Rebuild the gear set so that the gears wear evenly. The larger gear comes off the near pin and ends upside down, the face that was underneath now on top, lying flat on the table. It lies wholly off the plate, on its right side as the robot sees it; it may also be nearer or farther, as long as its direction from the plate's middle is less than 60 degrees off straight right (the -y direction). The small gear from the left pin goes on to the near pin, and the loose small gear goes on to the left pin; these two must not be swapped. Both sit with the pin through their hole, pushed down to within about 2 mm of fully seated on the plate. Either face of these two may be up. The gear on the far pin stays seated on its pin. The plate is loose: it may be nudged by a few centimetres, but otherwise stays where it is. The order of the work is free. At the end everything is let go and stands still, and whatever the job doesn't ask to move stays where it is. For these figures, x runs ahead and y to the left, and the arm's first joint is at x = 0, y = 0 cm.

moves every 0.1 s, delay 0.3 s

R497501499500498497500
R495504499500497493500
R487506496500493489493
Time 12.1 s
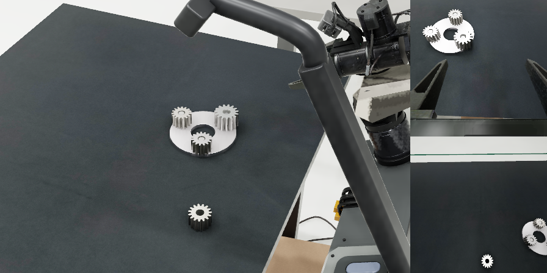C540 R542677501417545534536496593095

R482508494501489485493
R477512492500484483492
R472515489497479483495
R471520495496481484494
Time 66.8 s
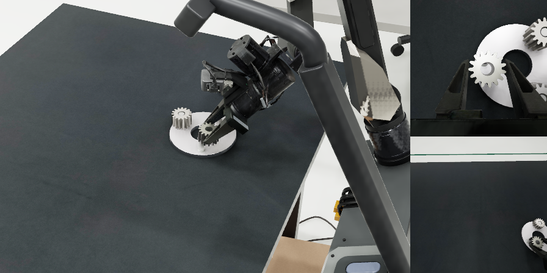C540 R497701482430571498496500600041

R503494494499499504490
R502494495499499504490
R496493498499500504490
R491492500499501504490
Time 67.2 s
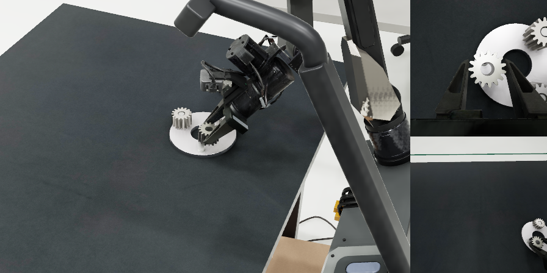C540 R498701481430572498496499600041

R489492502500502505490
R489491502500502505490
R488492501499501505490
R488493501499500505490
R490493501499500504490
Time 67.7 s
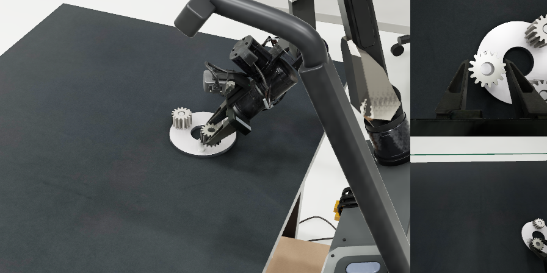C540 R498701481430571498496499600041

R491493500500501504490
R492493500500501504490
R492493499499501504490
R492493499499500504490
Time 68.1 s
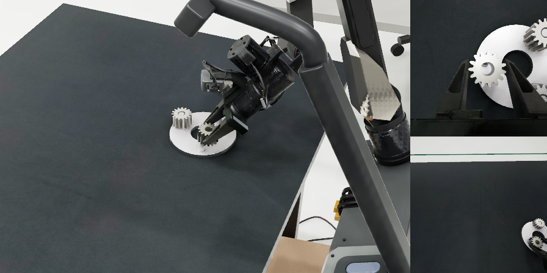C540 R497701481430571497496500600041

R492493499499500504490
R492493500500501504490
R495494500500500503490
R498495500
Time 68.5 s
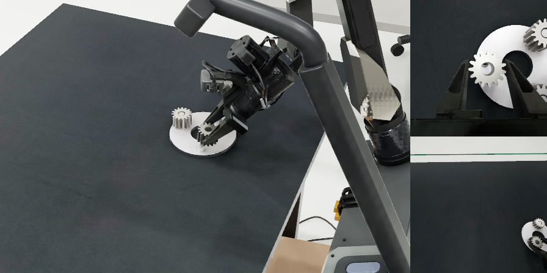C540 R496700481429570498496500600041

R498496500
R499496500
R499497500
hold
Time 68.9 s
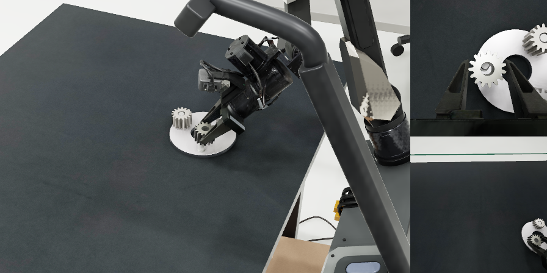C540 R495700481428569498497499600041

hold
hold
hold
R500500499
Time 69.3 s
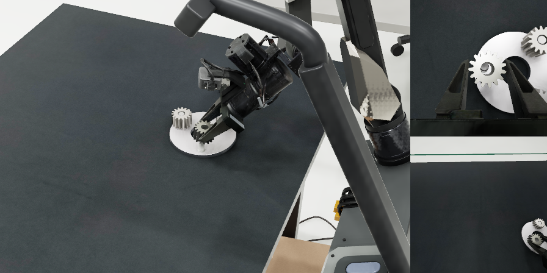C540 R495699481427569498496500600041

R500500498
R501503498
R502506500500500499490
R505510501500500497490
R504510501500500497490
R501507500
R500505499
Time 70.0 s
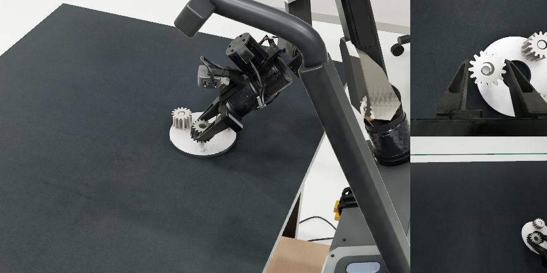C540 R494699481426568498497500600041

R499504500500500500490
R499504500
R500505500
R502506499
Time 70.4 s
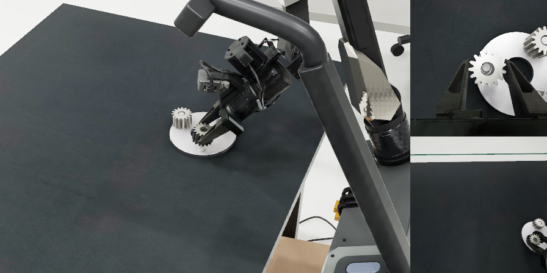C540 R493700481426567498497500600041

R502505500
R503504500
R503504500
R503504500
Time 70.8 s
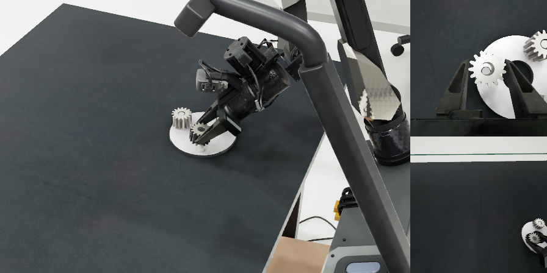C540 R493700481426567498497500600041

R502503500
R501503500
R501502500
R501502500
R502503500
R501502500
R501502500
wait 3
R502501500
R502502500
R503502500
R503502500
R504502500
R504502500
R503502500
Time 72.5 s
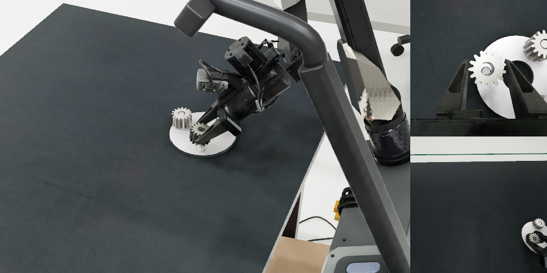C540 R493700481425567498497500600041

R503502500
R503502500
R503502500
R503502500
R503502500
R503502500
R503502500
R502502500
R502501500
R502501500
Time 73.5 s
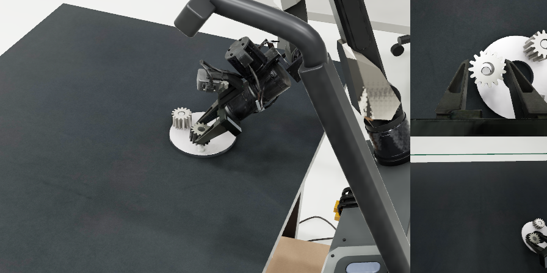C540 R493700481425566498497500600041

R502501500
hold
hold
hold
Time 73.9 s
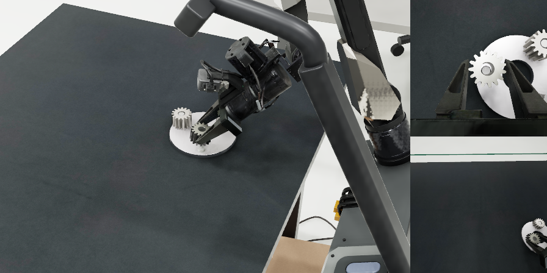C540 R493700481425567498497500600041

R502501500
R502501500
R502501500
hold
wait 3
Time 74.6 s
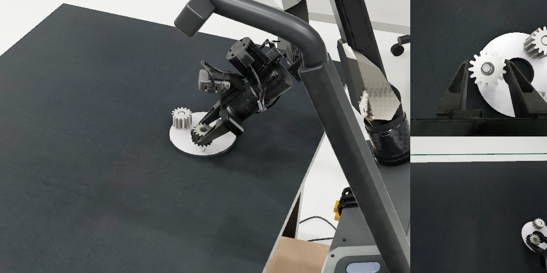C540 R494701481426567497497500600041

R499500500
R498500500
R497500500
R496500500
R495501500
R495501500
R495501500
R495501500
R495500500
R495500500
R495501500
R495501500
R495501500
R495501500
R495501500
R495501500
R495501500
R495501500
R495501500
R495498500
R495497500
R494496500
R493496499
R493496499
R493496499
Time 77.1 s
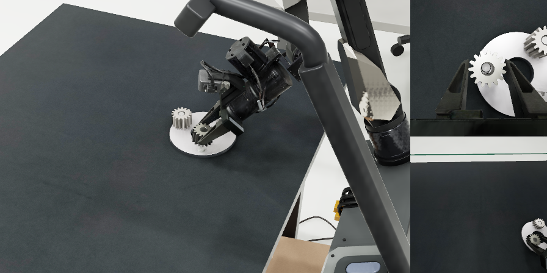C540 R494701481427568497496500600041

R493496499
R494496499
R494496499
R493496500
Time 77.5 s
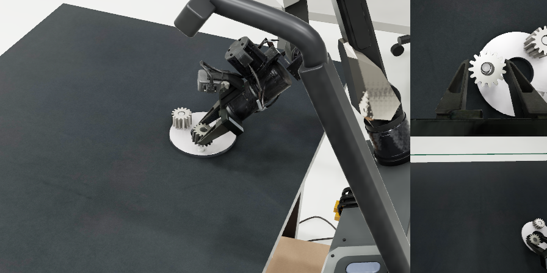C540 R494701481427569497496500600041

R493496500
R493496500
R493496500
R493496500
R493496500
R494496500
R494496500
R494494500
R495492500
R495491499
R495490500
R494490500500501503490
R493490500499501503490
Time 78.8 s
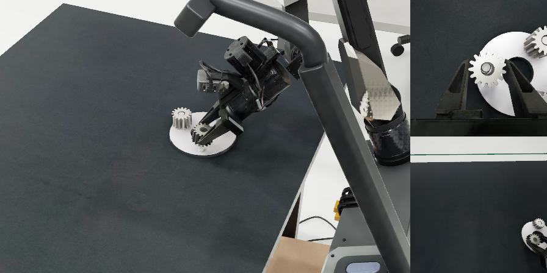C540 R495701481428570497496500600041

R492490500499501504490
R492490500499501504490
R492491500499501504490
R492491500499501504490
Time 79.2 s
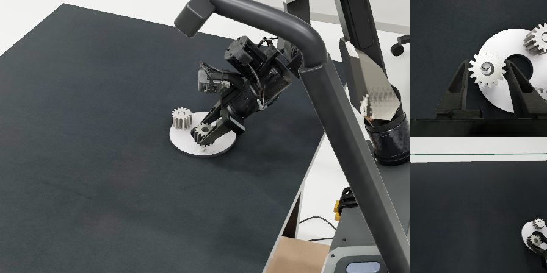C540 R495701481429571498496499600041

R492492500499501504490
R494493500499501504490
R495494500500500503490
R495494500
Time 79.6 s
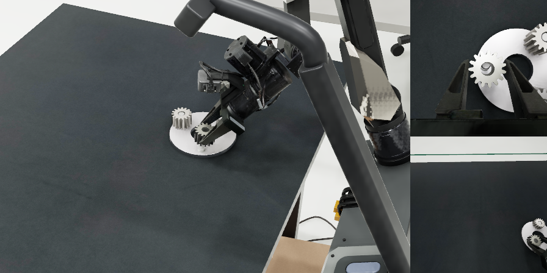C540 R495700481429571498496500600041

R496496500
R497497501
R499498501
hold
hold
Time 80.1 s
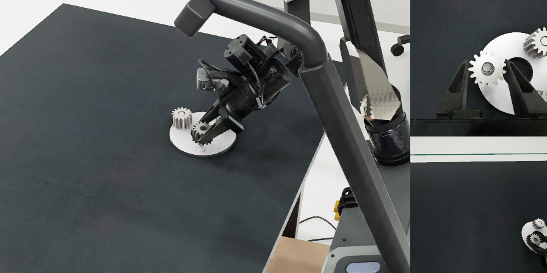C540 R494699481428569497496500600041

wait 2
R500503501
R501506501500500499490
R503508500
R504509499
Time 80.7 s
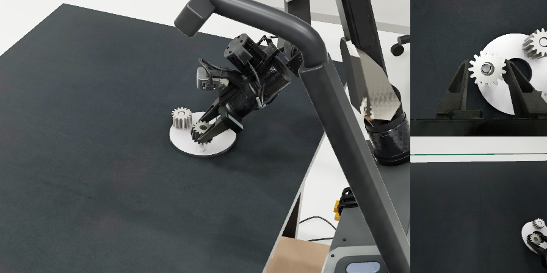C540 R493698481427568498497500600041

R503508498
R502507499
R501506499499500500490
R502506499
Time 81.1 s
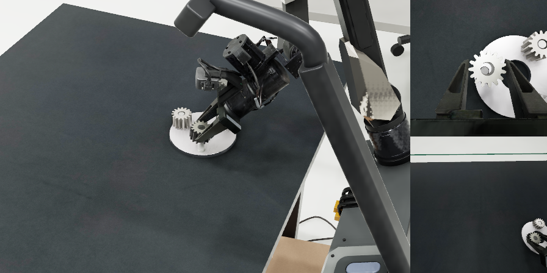C540 R493700481427568499497499600041

R503506498
R504506498
R503505498
R503505498
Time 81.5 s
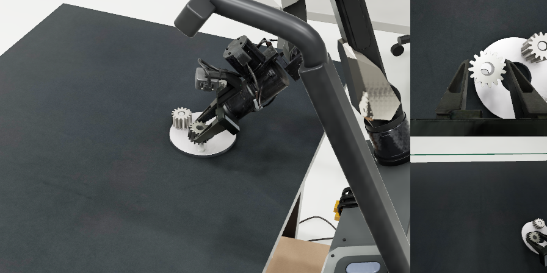C540 R492700482426567499498500600041

R503503499
R503503499
R502503499
R502503499
R502502499
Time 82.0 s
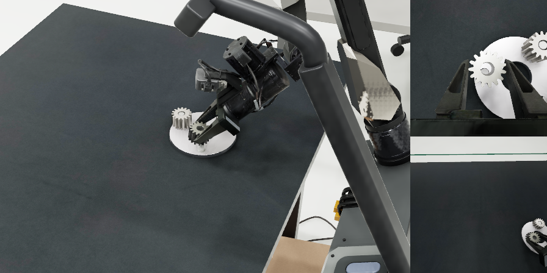C540 R492700482426567498498500600041

R502502499
R502502500
R501502500
R501502499
R502502499
R501502500
R501502500
R501502499
R501501499
hold
R500498500
R498495499
R499493499
R501491499
R501491500
R498492502
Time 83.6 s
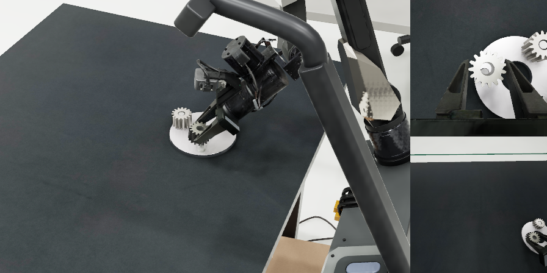C540 R493700481428569498497500600041

R497494502
R496494502500501503490
R496493502500501503490
R495493502500501503490
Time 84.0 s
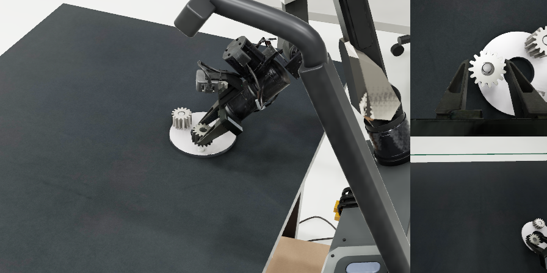C540 R494700481428570498497500600041

R495493502500501503490
R495493502500501503490
R495493502500501503490
R496494502500501503490
R497495501
R497495501
R497496502
R498496502
R498497501
R499498500
hold
